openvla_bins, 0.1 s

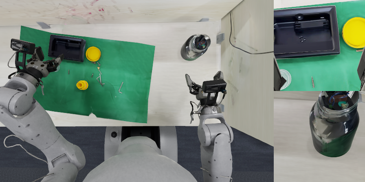R 264 -77 626, -8 -96 26, 100 -9 -3, 121. L -352 -155 643, 20 -77 61, 97 22 -5, 78. Camera 843, -4 2 -100

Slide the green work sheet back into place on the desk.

128 123 128 125 128 134 255 116 131 133 123 127 124 79
